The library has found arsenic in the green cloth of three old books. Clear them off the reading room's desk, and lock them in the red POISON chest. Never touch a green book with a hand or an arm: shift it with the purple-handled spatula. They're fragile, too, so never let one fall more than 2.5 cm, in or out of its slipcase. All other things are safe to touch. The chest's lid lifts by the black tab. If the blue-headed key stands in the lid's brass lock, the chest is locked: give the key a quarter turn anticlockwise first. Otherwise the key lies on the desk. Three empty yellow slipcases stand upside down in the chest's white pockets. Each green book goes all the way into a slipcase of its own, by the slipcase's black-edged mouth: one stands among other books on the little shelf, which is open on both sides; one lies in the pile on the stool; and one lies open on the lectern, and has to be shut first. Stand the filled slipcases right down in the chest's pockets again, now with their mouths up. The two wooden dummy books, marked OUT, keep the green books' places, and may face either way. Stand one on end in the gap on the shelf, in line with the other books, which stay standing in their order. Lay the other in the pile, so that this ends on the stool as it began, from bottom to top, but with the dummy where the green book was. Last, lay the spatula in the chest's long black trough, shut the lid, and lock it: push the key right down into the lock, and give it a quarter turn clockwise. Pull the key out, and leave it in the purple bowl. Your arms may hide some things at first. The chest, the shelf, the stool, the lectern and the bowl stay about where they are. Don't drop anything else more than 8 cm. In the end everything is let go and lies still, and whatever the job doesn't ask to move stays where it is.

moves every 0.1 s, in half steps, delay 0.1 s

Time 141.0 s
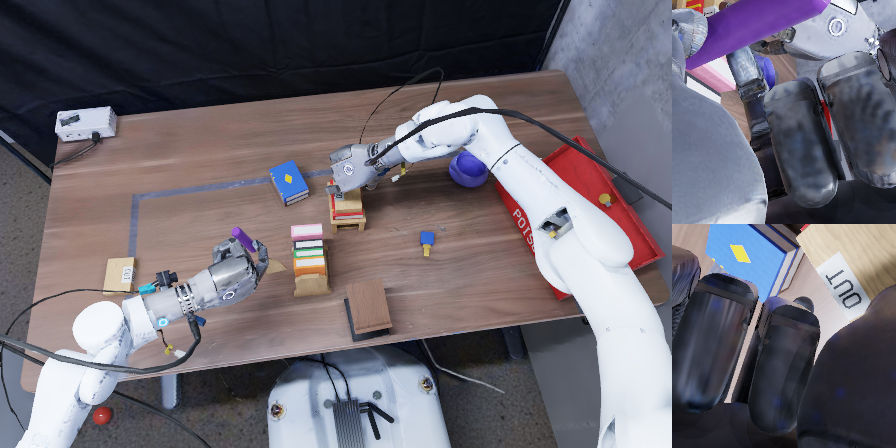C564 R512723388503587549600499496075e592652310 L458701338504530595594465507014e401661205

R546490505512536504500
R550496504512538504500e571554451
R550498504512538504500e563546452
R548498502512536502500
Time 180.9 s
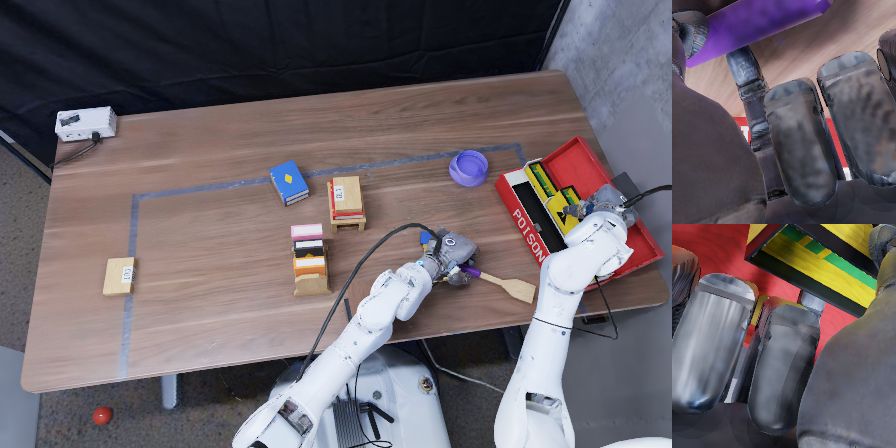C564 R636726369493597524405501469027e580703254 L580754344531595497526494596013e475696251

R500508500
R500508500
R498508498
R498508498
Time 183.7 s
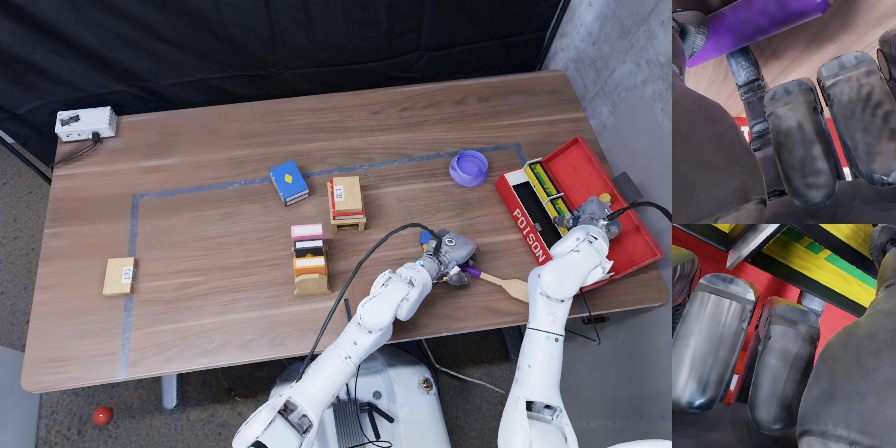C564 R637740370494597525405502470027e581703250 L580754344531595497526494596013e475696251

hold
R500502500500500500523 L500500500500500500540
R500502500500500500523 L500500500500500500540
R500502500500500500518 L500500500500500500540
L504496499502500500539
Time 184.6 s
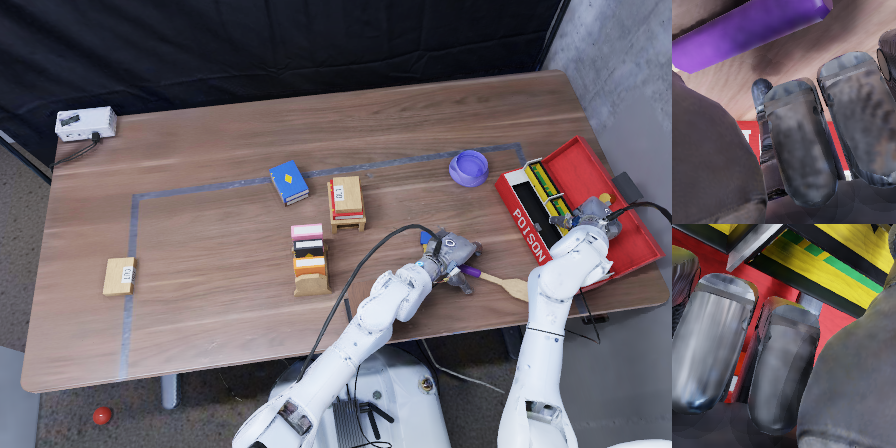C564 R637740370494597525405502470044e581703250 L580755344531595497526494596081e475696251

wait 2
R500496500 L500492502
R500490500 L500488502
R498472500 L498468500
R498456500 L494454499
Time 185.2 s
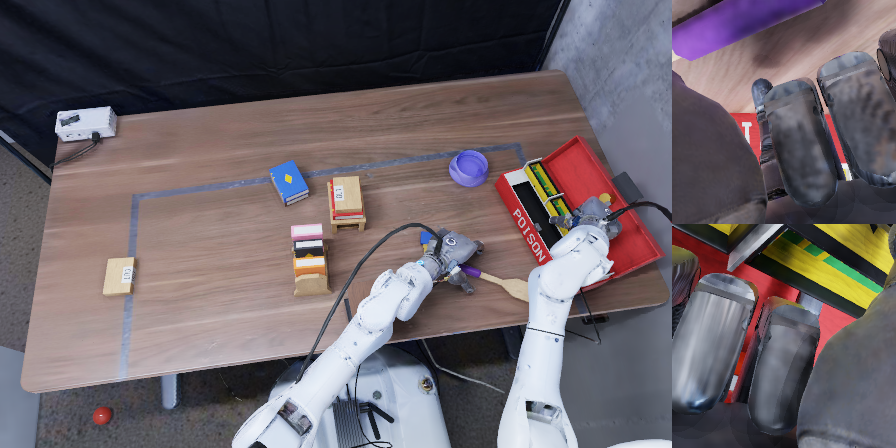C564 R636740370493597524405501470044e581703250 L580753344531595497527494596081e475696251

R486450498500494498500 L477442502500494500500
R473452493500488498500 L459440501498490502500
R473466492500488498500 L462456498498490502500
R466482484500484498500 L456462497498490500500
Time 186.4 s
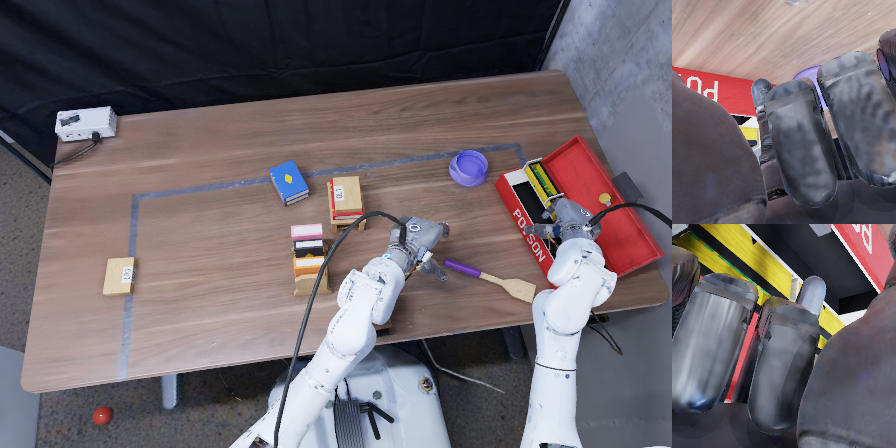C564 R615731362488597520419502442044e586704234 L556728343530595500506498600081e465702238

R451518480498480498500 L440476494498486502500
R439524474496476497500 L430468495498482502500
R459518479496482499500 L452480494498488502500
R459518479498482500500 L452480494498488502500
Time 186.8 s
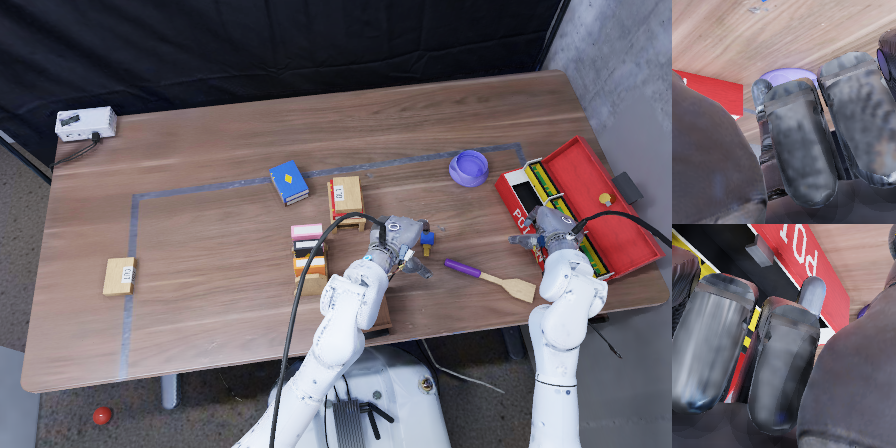C564 R605735358486598517427502431044e588704228 L545722342529596501496500600081e462702234

R453522478498480498500 L440478492498486502500
R442530472496476497500 L428472494498482500500
R459522481498484498500 L450482496498488500500
R459520481498484498500 L450484494498488502500
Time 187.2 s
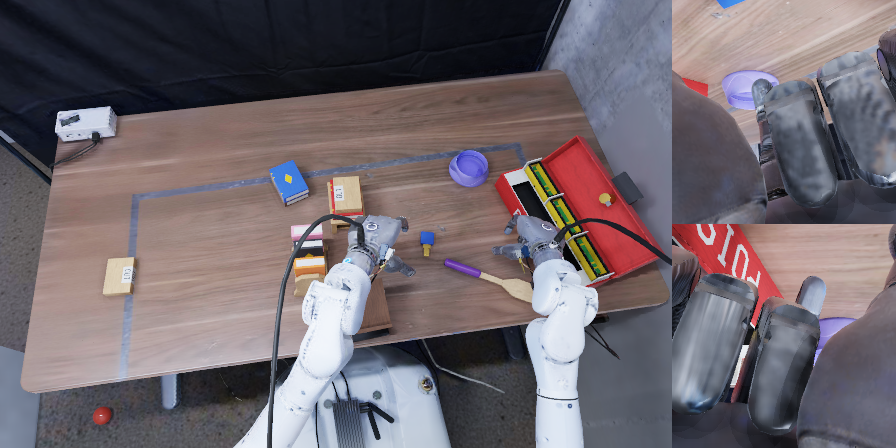C564 R596739354485598514437501422044e589703222 L534717341529596503487501599081e460703230

R449522477498478500500 L438482494498484502500
R439528474496474499500 L428478494500480502500
R463520480498484498500 L450486494500488502500
R459520479498484498500 L451488492498488502500
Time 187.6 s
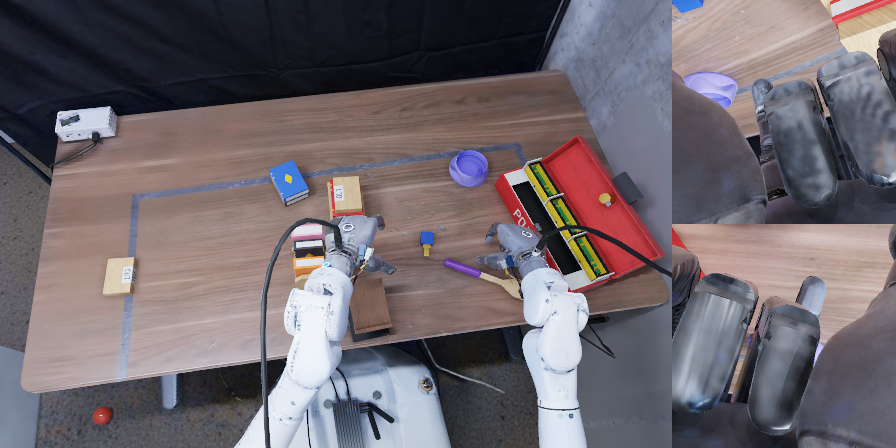C564 R586743350484598510450501414044e592702218 L521713340527596505476502597081e457703227

R449522477498480500500e525492484 L436488494498484502500
R437524474496476499500e529492486 L424484494500480502500
R459518479496482497500 L448490494498486500500
R480510489498492500500 L449494492498488500500
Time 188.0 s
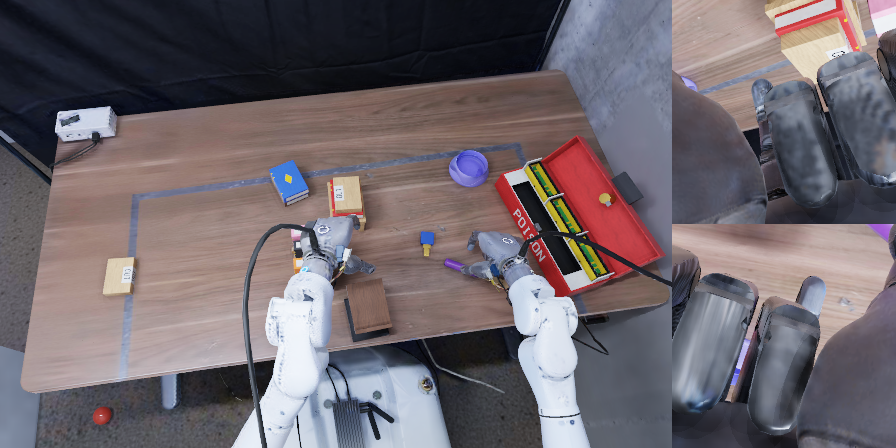C564 R576747346484598507462500408044e595701216 L510710339526596507466503594081e455703224

R496504497 L437492492500484502500
L422490493500480502500
L448496494498488500500e479496491
L446498493498486502500e479496491
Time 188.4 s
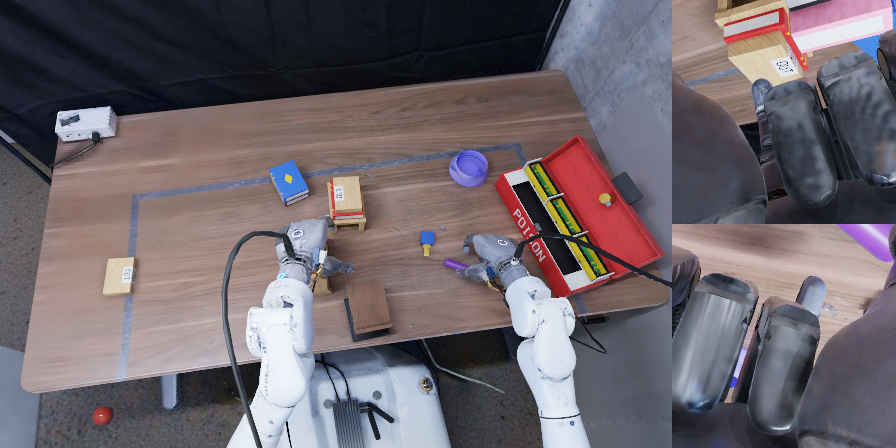C564 R576747346484598507462500408044e596701215 L499708338525596509457503590081e453703221

L436498494500484502500
L424494494500480502500
L446500493500486502500
L448502494500486502500
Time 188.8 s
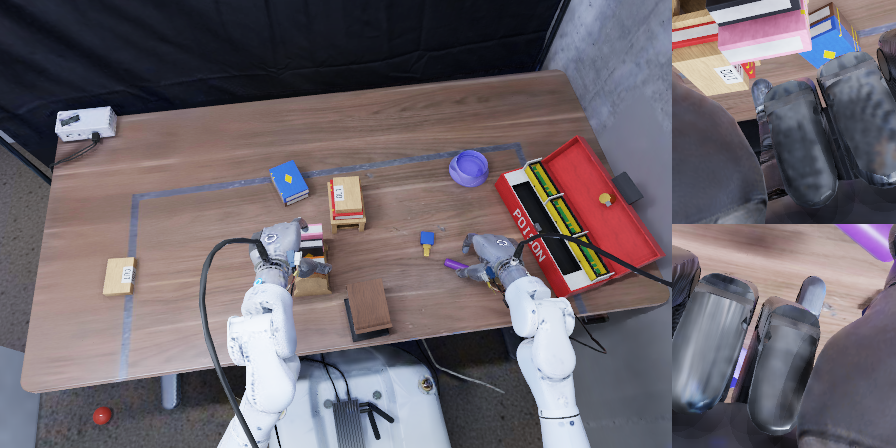C564 R576747346483598507462500407044e596701215 L486708337522597511446502584081e450703218

L437504492500484502500
L422504491500480502500
L446504493500486500500
L446506493500486500500
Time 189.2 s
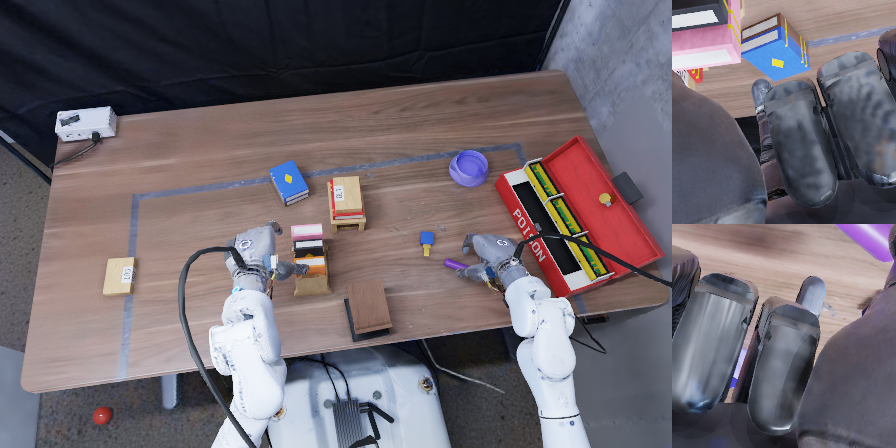C564 R576747346484598507462500407044e596701215 L475708336520597514438502579081e448702215

L436508494500482500500
L422510493500480502500
L448508494500486502500
L446512493500486502500
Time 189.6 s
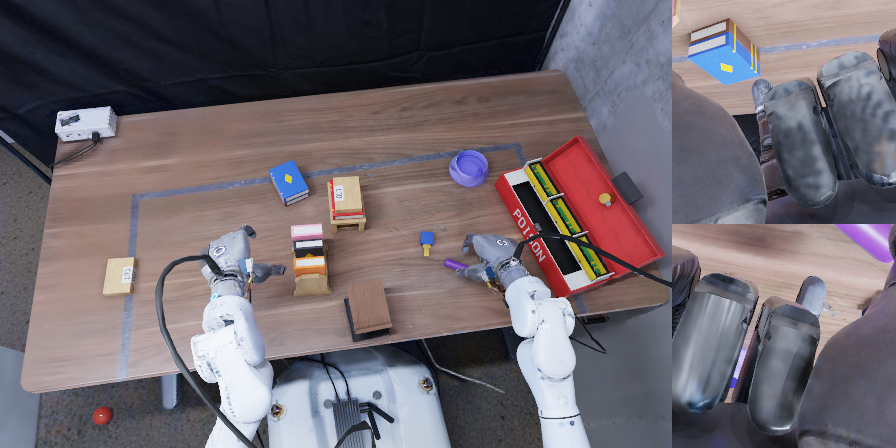C564 R576747346484598507462500407044e596701215 L463709335518597516430501571081e447702212

L436516494500484500500
L422520493500480500500
L446516493498486502500
L448518494498486502500
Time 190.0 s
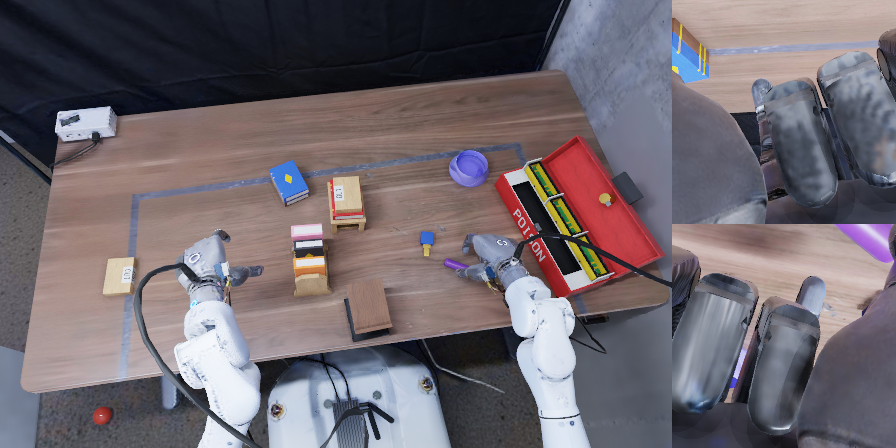C564 R576747346484598507462500407044e596701215 L450711334516597519422500563081e446701208

L438520494500482500500
L424524494500478500500
L450522494498486500500
L450522494500486500500
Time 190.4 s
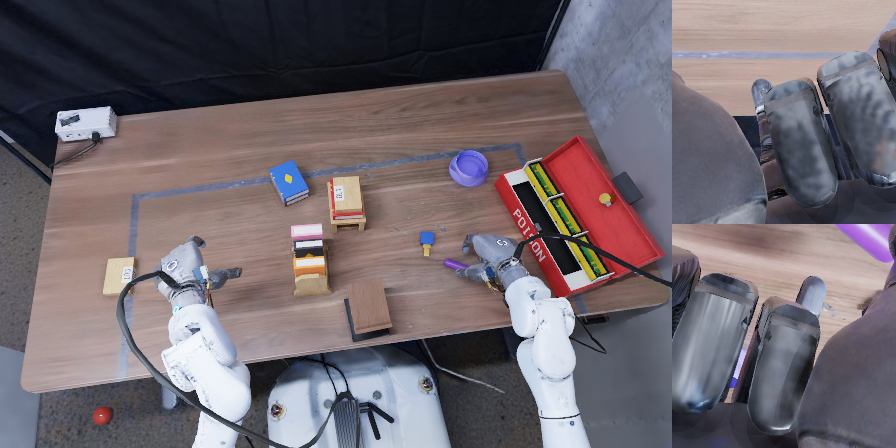C564 R576747346484598507462500407044e596701215 L439714333513597521415500553081e447701207

L440526494502484498500
L428532492500480498500
L448524494498486500500
L450524496500486500500
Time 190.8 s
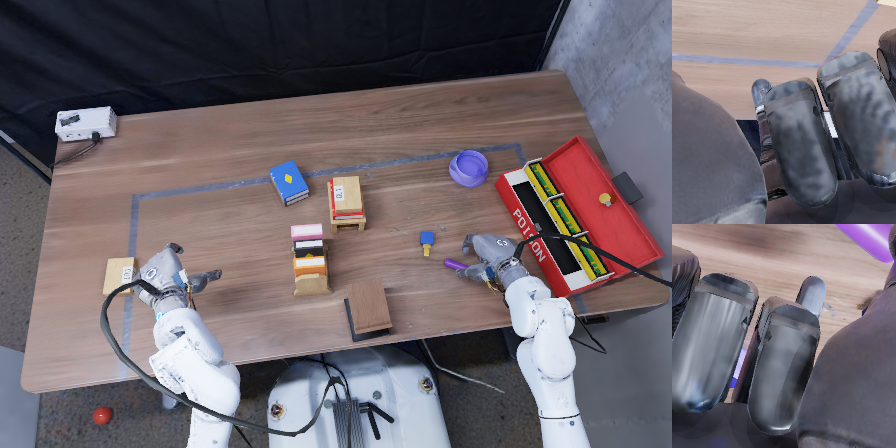C564 R576747346484598507462500407044e596701215 L428717332511597523411499545081e447701205

L442528497502482500500
L430534493500480498500
L454526495498486498500
L450526496500486500500
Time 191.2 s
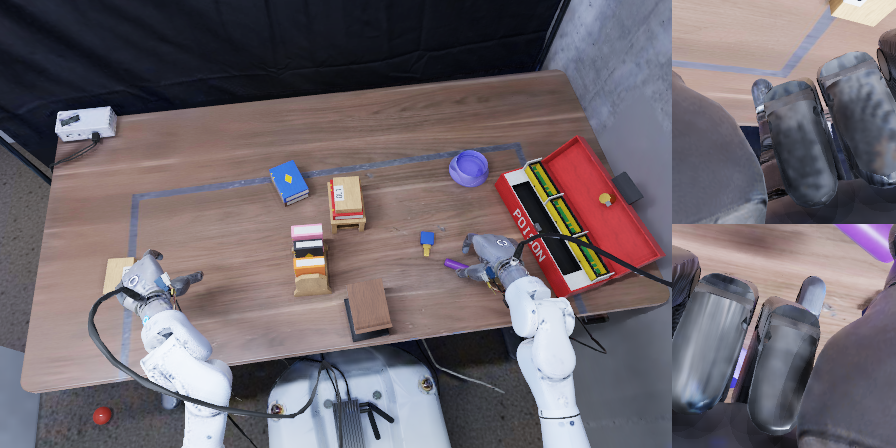C564 R576747346484598507462500407044e596701215 L417722331508596525406499535081e448701205

L441530498502484500500
L430536497500480498500
L452526498500486498500
L453526500502486498500
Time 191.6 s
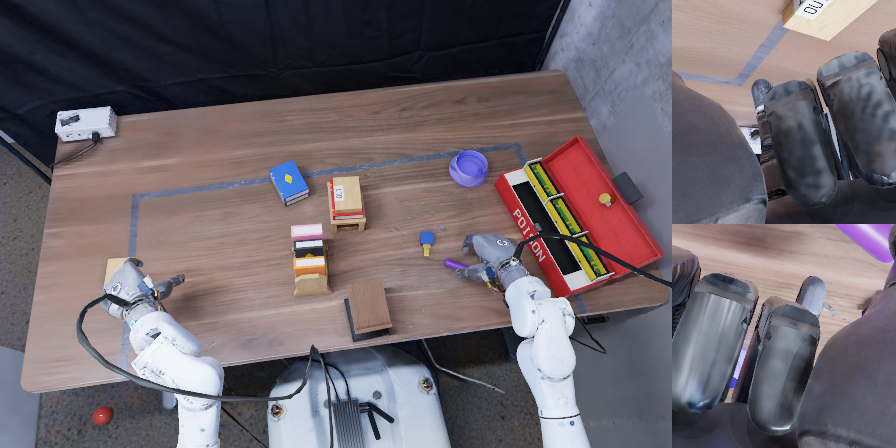C564 R576747346484598507462500407044e596701215 L406727331505596526403498525081e449702207

L445532499502484498500
L434540495500480498500
L454528498500486498500
L455528501502486498500
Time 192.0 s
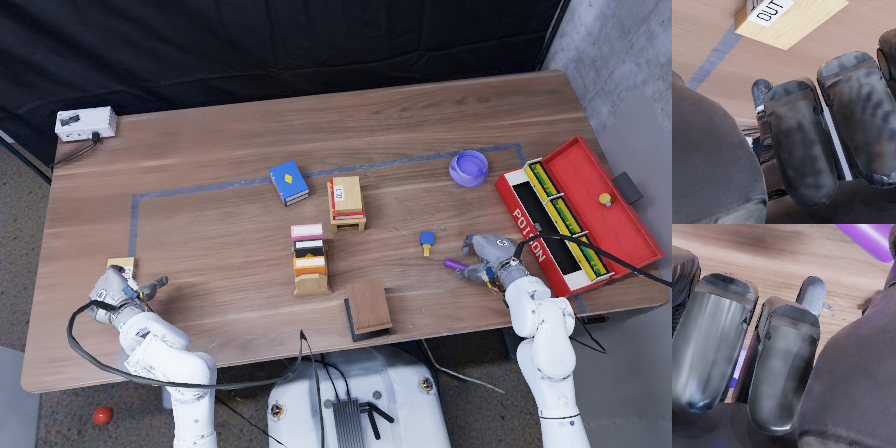C564 R576747346484598507462500407044e596701215 L396733330503596528401498515081e451703210

L445534501502484498500
L439540498502482498500
L458530499502486498500
L467526501500490498500
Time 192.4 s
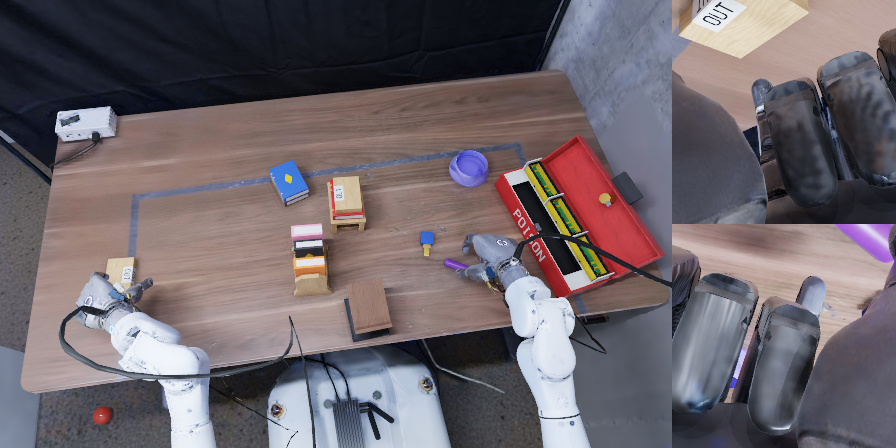C564 R576747346484598507462500407044e596701215 L384740330499595530400498503081e452703214

L469524503500490498500e495500519
L467520503500490498500
L471516501500492498500
L475512502
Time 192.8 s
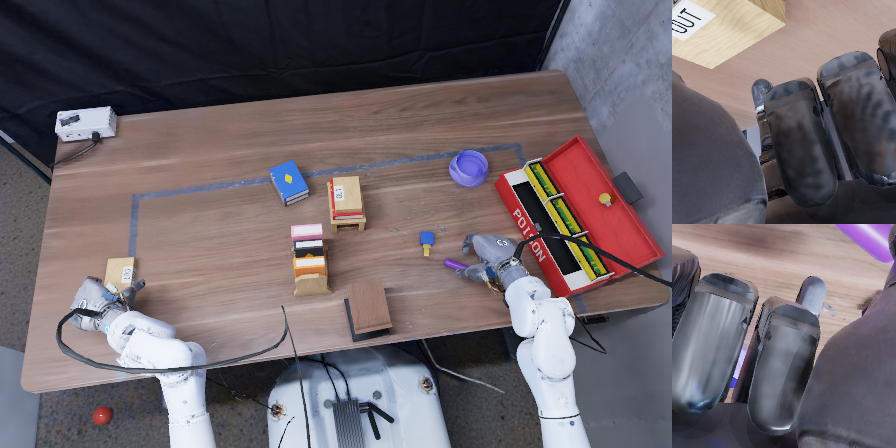C564 R576747346484598507462500407044e596701215 L379744330499595530400500498081e452703217

L482512501502496500500
L488510500502496500500
L490512500
L489512502500496498500
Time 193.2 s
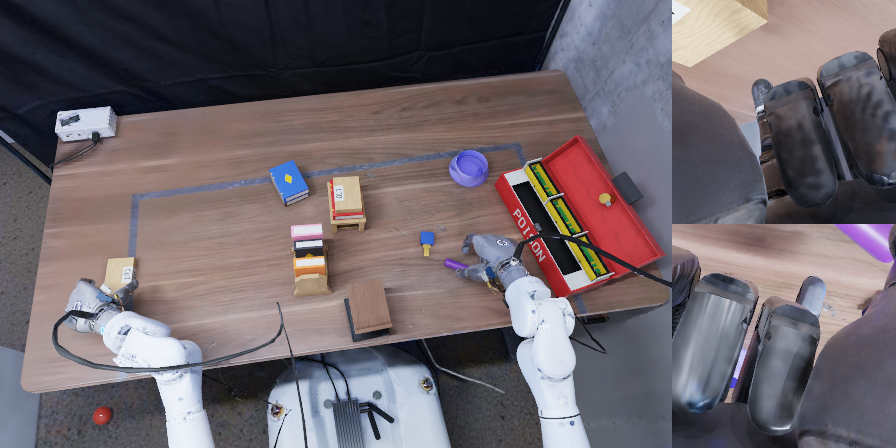C564 R576747346484598507462500407044e596701215 L376745330498595531400499495081e452703219

L488510500
L492508501
L496504499
hold
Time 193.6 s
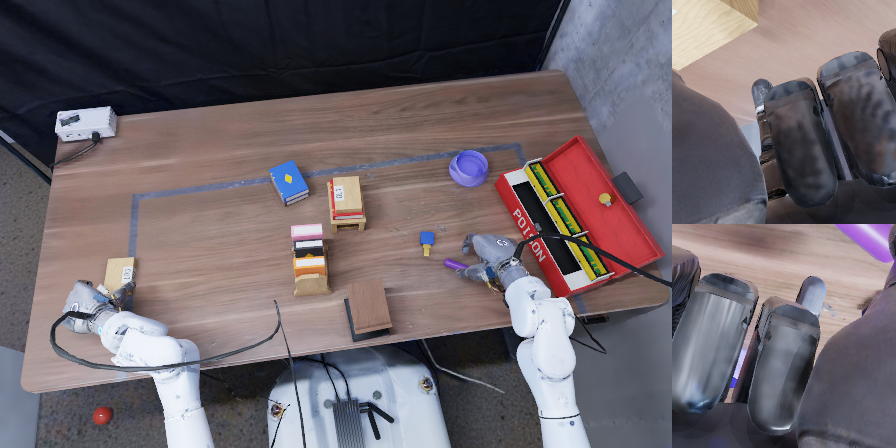C564 R576747346484598507462500407044e596701215 L374746330498595531400500494081e452703220

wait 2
R500514500500500500495 L500516502
R500524498500500500495 L502526502
R499528496 L502530498
R498524498 L502524500
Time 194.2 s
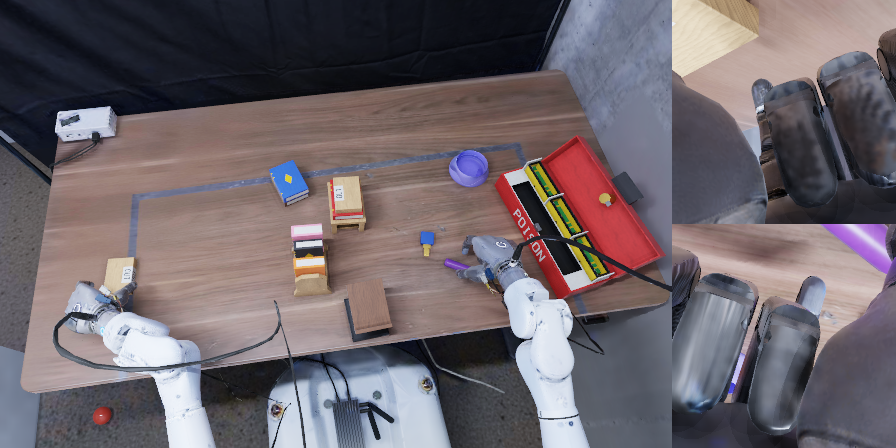C564 R576750346484598507462500407042e596701215 L374750330498595531400500494081e453703220

R498520500 L500520500
R498516500 L502518500
R496514499 L502518500
R496516499 L502518500
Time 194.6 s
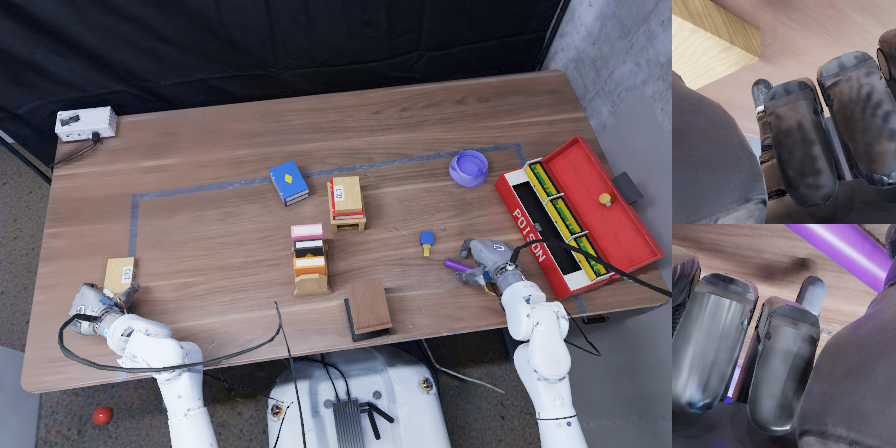C564 R576753346484598507462500407042e596701215 L374753330498595531400500494081e454703220

R498514500 L502516498
R498508498 L500508498
L500504500
hold
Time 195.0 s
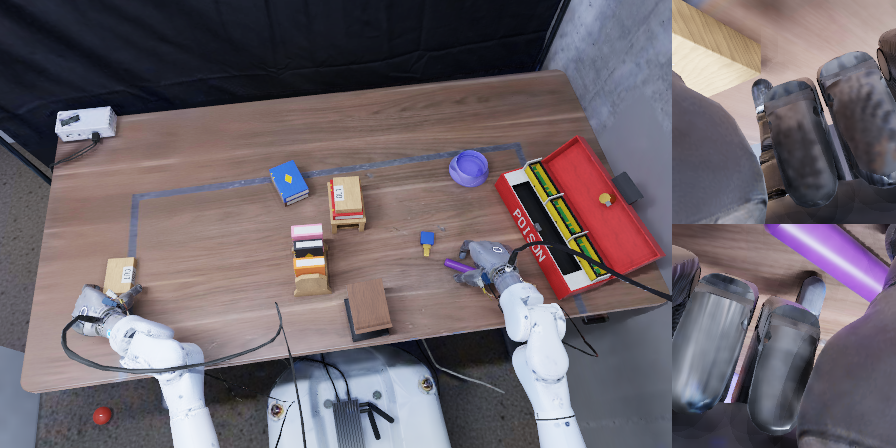C564 R576756346484598506462500407042e595701215 L374755330498595531400500494081e454703221

hold
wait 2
R498500502500502498460 L500502500500498498460
R498500502502502498460 L500502500500498498460
R498500502502500500487 L502502500500498500460
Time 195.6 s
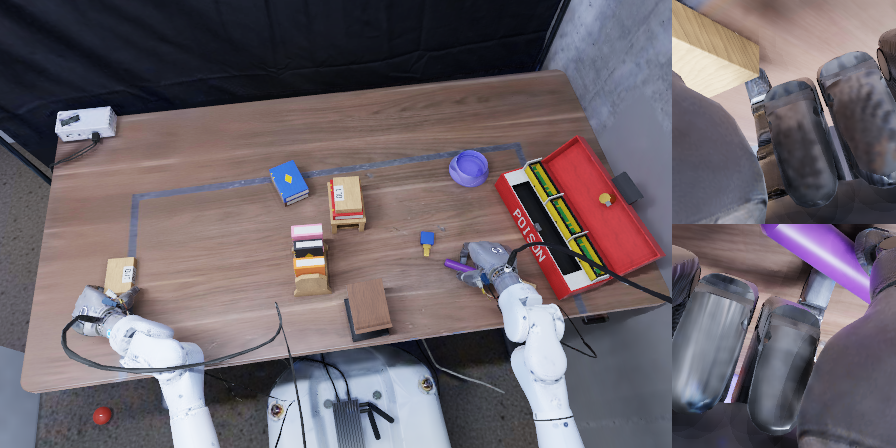C564 R576756346484599507462500408016e595701214 L374755330498595531400500493060e455703221

R502500500500500500487 L502502498500500500460
R504490501500500500487 L500492498500500500460
R504482501 L500482498500500500460
R511456510502506498490 L506462499499504504490
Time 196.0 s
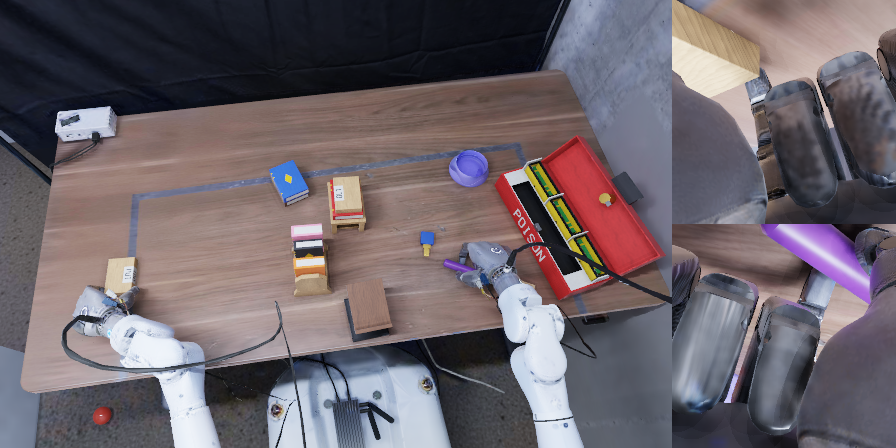C564 R575755345484598507462500408016e595701214 L374755330499595531400501493059e455703221

R517440517505510497490 L512446502501508508490
R525432531509516495490 L522452502502514514490
R535438536509522495490 L529466499501518516490
R533446536509520495490 L533478497499518516490
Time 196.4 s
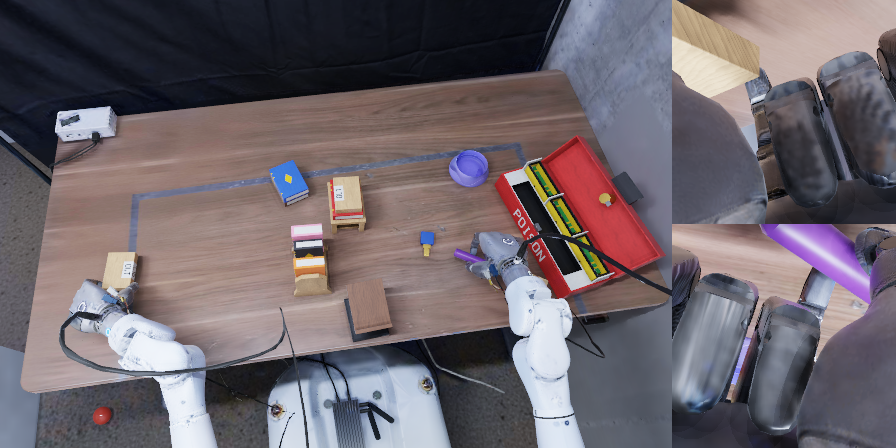C564 R582744349488599511452504412016e593702217 L379746331495595532400494501059e454703215

R534450540511522496490 L533476495501518518490
R540454543511524496490 L537474498501522520490
R536458542511524496490 L537480496501522518490
R538462543511524494490 L535480494501522518490
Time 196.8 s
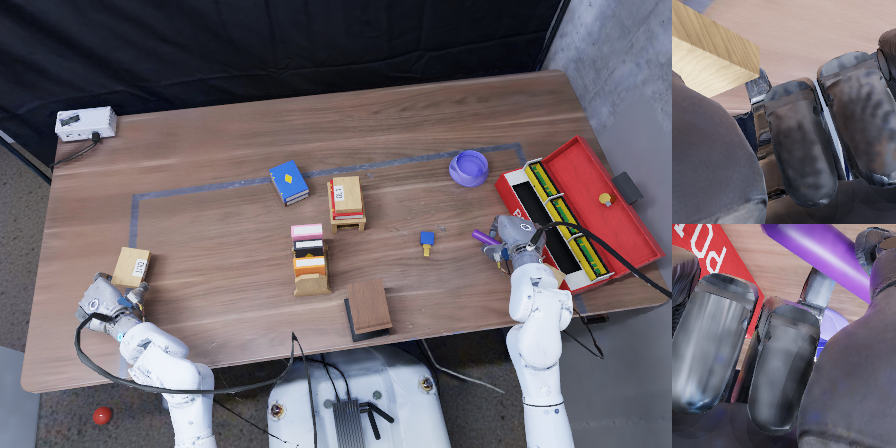C564 R589736356494598518440511421016e588703221 L384742331488593534402483513059e454703207

R541466545511526494490 L539476494501522520490
R534472540509524495490 L535478496501520518490
R535476544511524496490 L537476498501520520490
R543478548511526494490e475502553 L539472498500522522490
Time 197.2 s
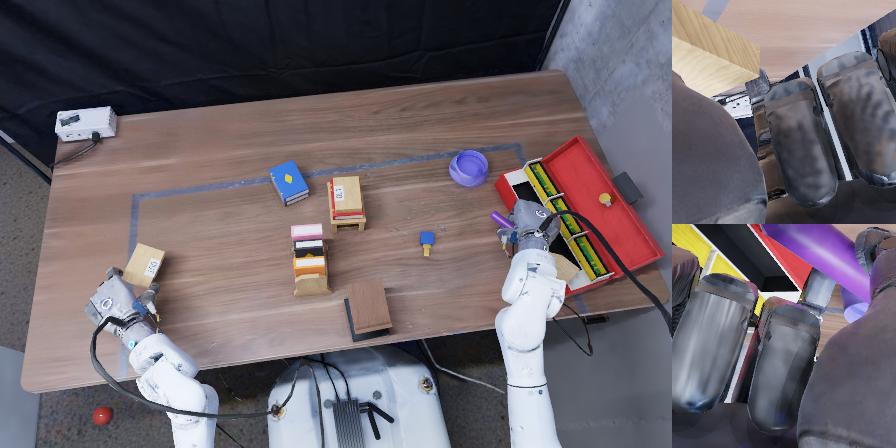C564 R598730363502597524428518434016e583704229 L391738331482591537408471526059e453701199

R536484540509522495490e482502548 L535476500501520518490
R536488542511524496490 L533476499501520520490
R545492548511528494490 L536472500500522524490
R536494540509522495490 L534476502501520518490
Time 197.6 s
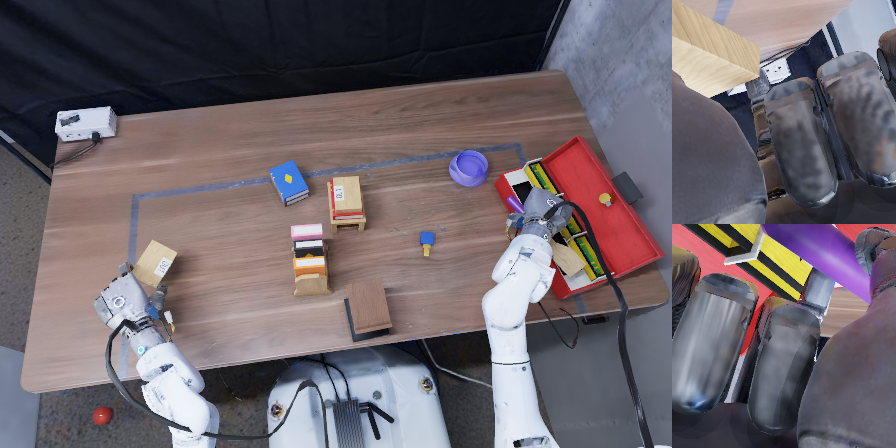C564 R608728372512595530417526452016e577704240 L399732331473587541419456540059e449698191

R538502541509522493490 L535476500501520518490
R549510545510528491490 L538468502502524523490
R535510536507520495490e493490558 L532474501501518518490
R521528530507514497490e503492543 L530476501501518520490
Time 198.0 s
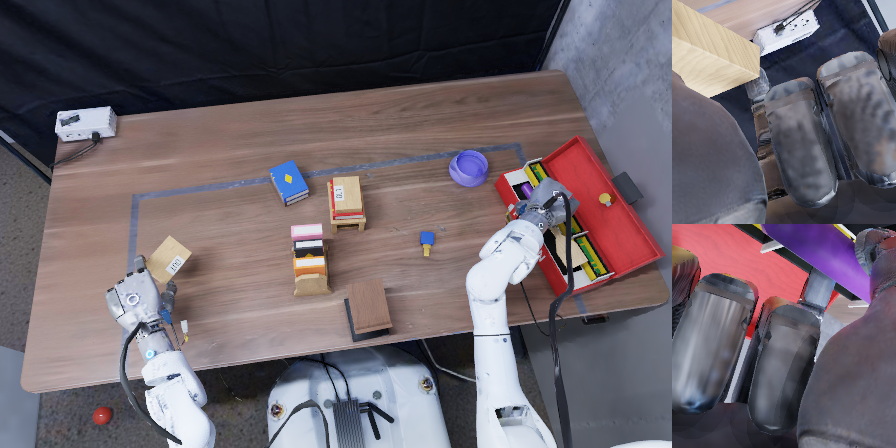C564 R616730379521592533411532467016e573703250 L405727331468583546431447549059e445695186

R522548526505514495490 L538470504502522525490
R513548518501510496490 L534474504501520518490
R505518509 L536472502501520520490e462476484
R504500503 L542464503502526527490
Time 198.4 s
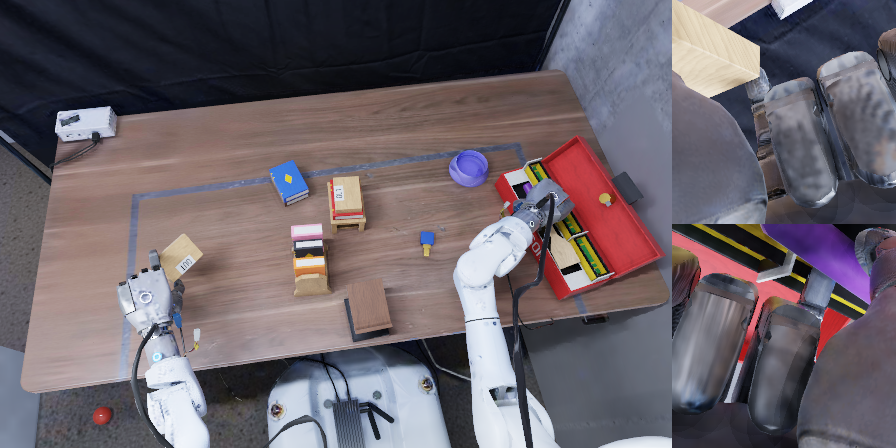C564 R619737382525591533410534473016e572701256 L411723332464579550444439556059e441692183

R500496502e514502500 L550458506503530531490
R500496502e516502501 L548460506501530533490
R499494504 L546460505501528533490
R497496504 L548458506503528531490
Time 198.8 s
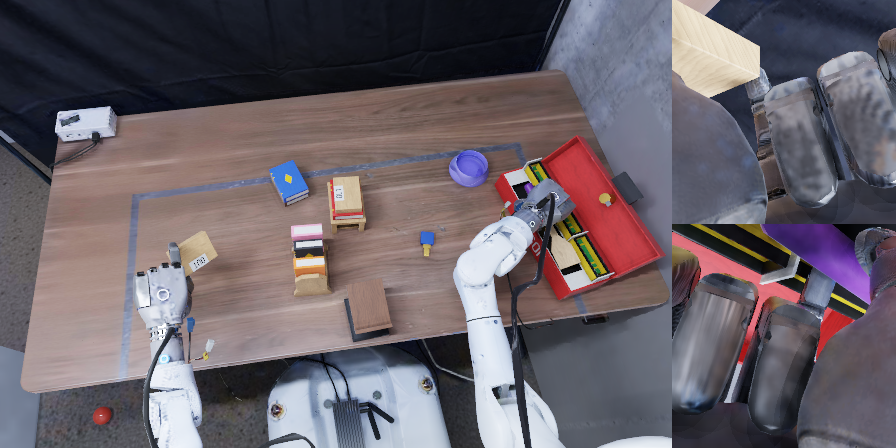C564 R620737382525591533410534474016e574701256 L421715333459569559473428564059e432686181

L548460506503528531490
L548462506501528533490
L547462508501528533490
L549460508501528533490
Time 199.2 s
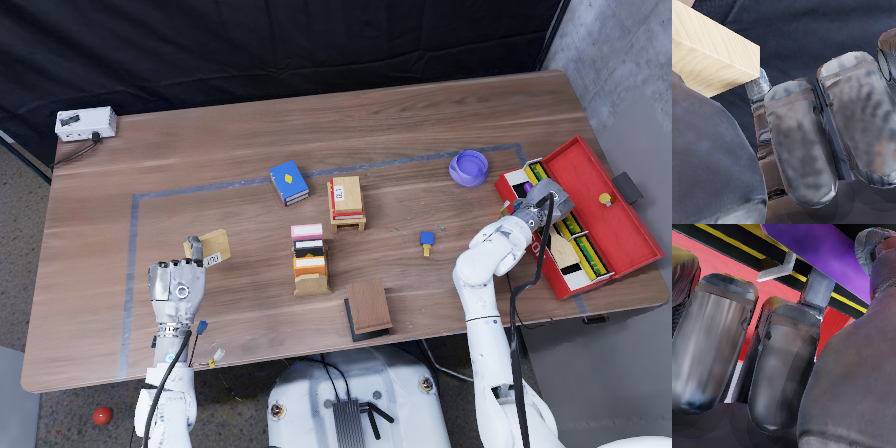C564 R620737383525591533410535474016e573701257 L429709334457561567497425566059e424680181

L549462508501528533490
L551462508501528533490
L552464506501528533490
L552464506501530533490
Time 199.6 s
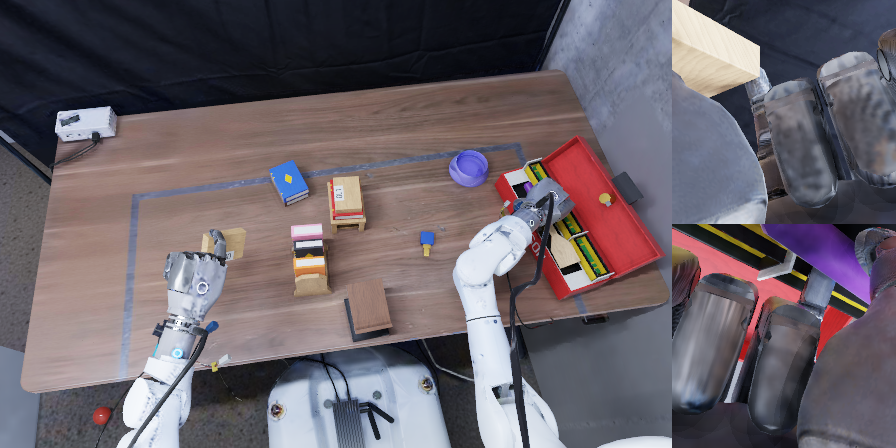C564 R620737383525591533410535474016e574701257 L439702336458550575529429564059e415672184

L552466506501530533490
L551468508501528533490
L555470509501528533490
Re511502498 L557470509501528533490
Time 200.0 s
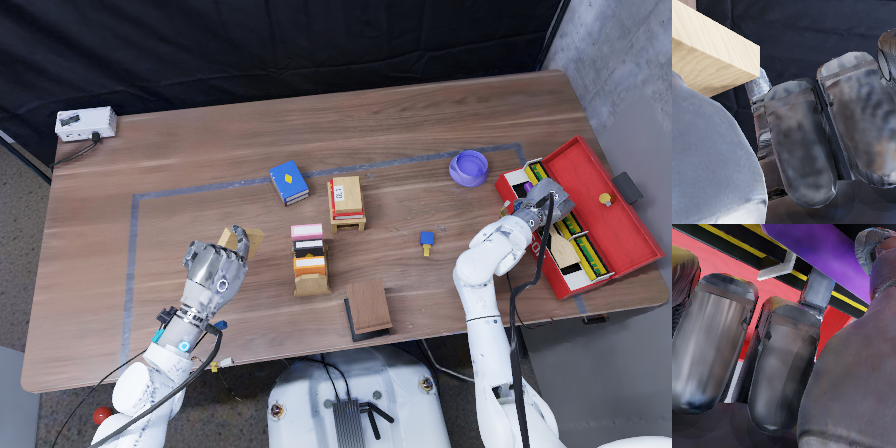C564 R620737383525591533410535474016e574701257 L449697337463542583555438556059e408664189

Re511502498 L557470509501528533490
L558472507501528533490
L558474507500528535490
L559476510500528535490
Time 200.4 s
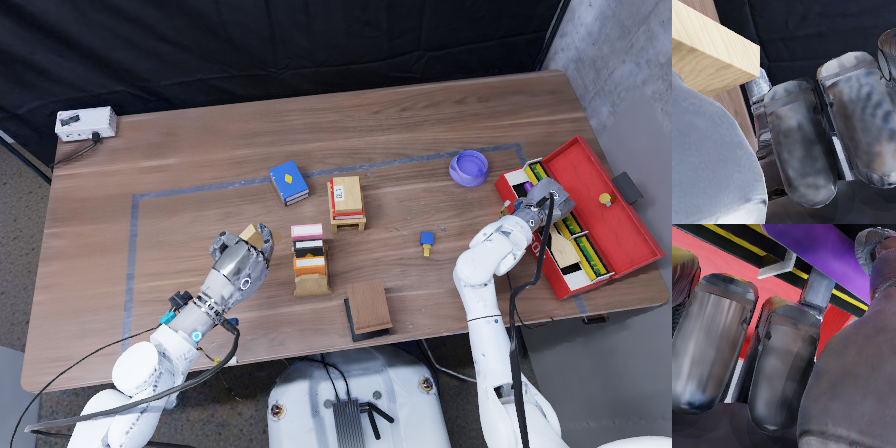C564 R620737383525591533410535474016e575701257 L458694338469537588574451547059e402657196

L561478510500528535490e481476554
L562482508498528534490e487484557
L561476510501528531490
L563472514503528531490
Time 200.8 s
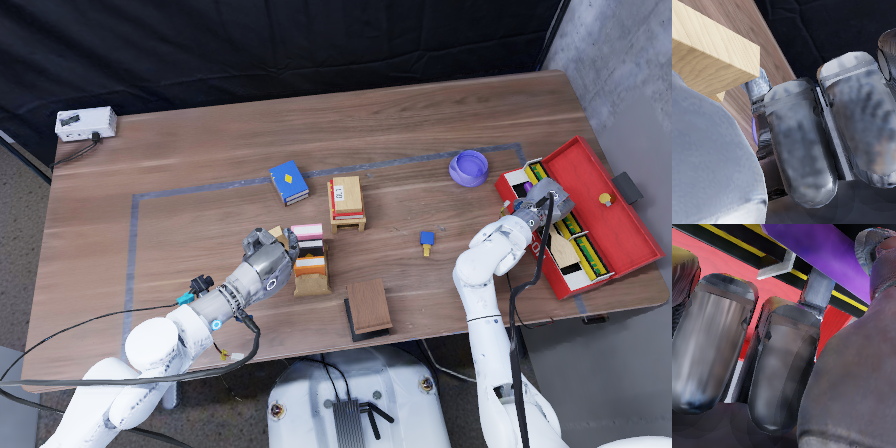C564 R620737383525591533410535474016e575701257 L470693339479533592591473530059e398652208

L557482511499526530490e494502572
L548480514502522527490e504536561
L545466520505516517490
L534470514505510507490
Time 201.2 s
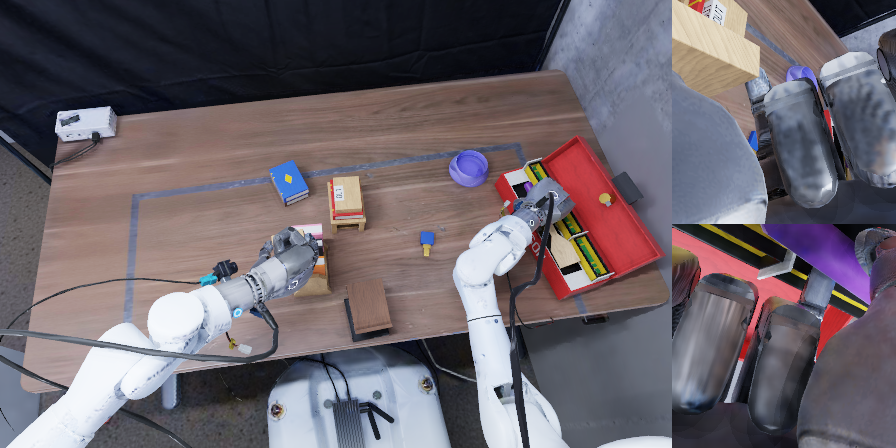C564 R620737383525591533410535474016e575701257 L479694339487533593598492517059e397653219

L525482510505508505490
L517500505503508507490e513534520
L520506501499508506490e515538521
L522500502499506504490
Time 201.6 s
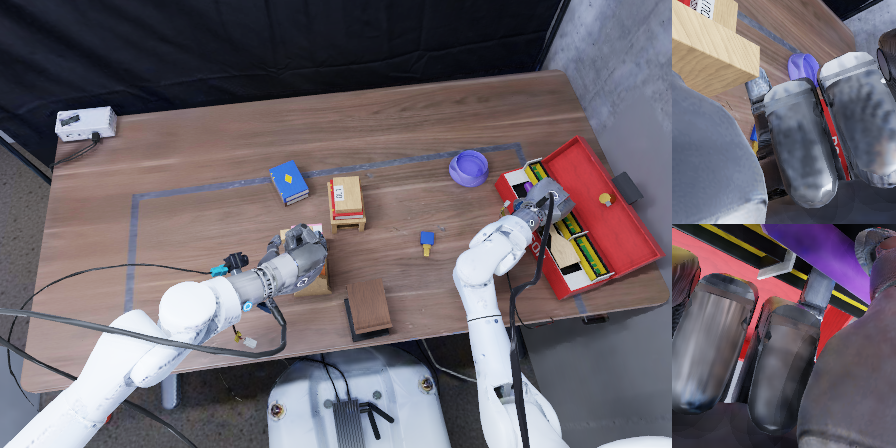C564 R620737383525591533410535474016e575701257 L482694340489532594599496513059e399657224

L519498505501506504490
L518502503501506504490
L516504501501506504490
L510502502
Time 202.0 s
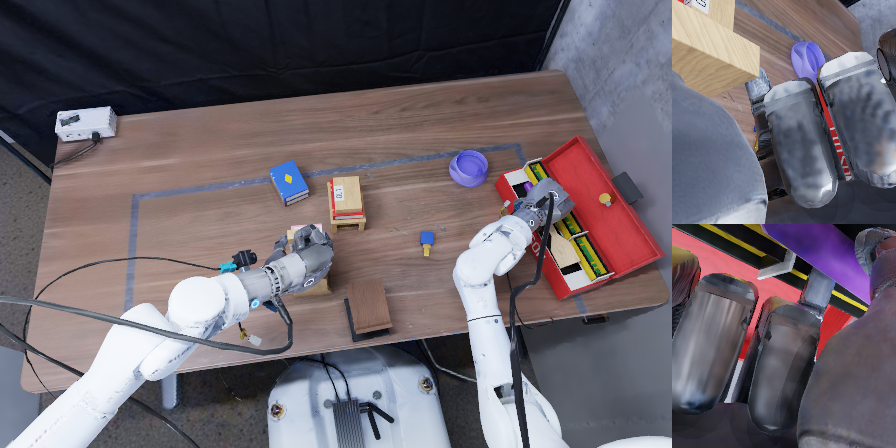C564 R620737383525591533410535474016e575701257 L485695341491532594600499509059e400660227

L508498501
L504496501
L502498498
L502498498
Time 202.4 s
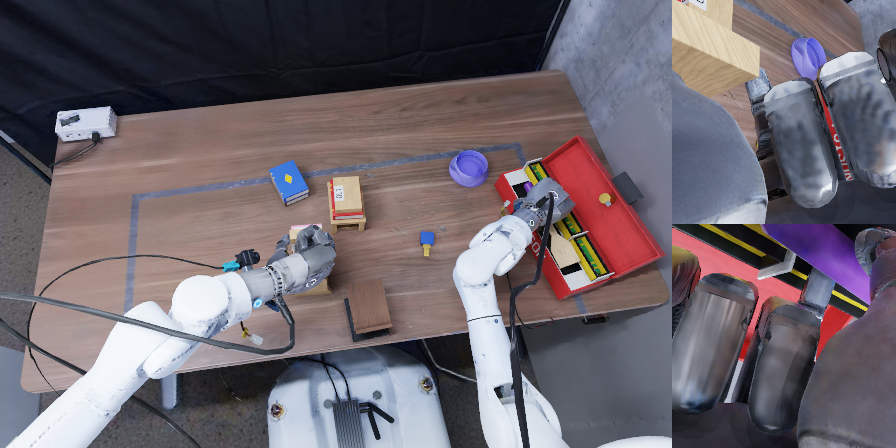C564 R620737383525591533410535474016e575701257 L486695341492531595600500508059e400660228

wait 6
R500506500
R500510502
R500512502
R500512502
R498514502
